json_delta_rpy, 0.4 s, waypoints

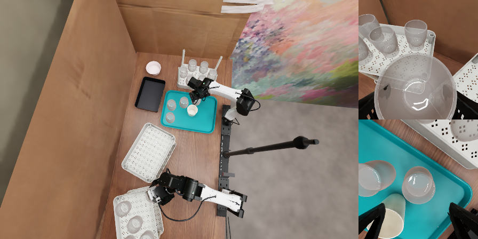R 234 -385 135, 7 -14 -99, -87 -49 0, 82. L 419 257 371, 69 41 -60, 50 -86 0, 70. Camera 314 125 1310, 3 -27 -96, -99 -11 0

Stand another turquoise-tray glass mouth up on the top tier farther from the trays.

{"right": {"position": {"x": 1.9, "y": -3.5, "z": -23.9}, "rotation": {"roll": -0.1, "pitch": 0.3, "yaw": 0.0}}, "left": {"position": {"x": 41.2, "y": 45.7, "z": -14.9}, "rotation": {"roll": -0.2, "pitch": 0.4, "yaw": -0.2}, "grip": 0.58}}
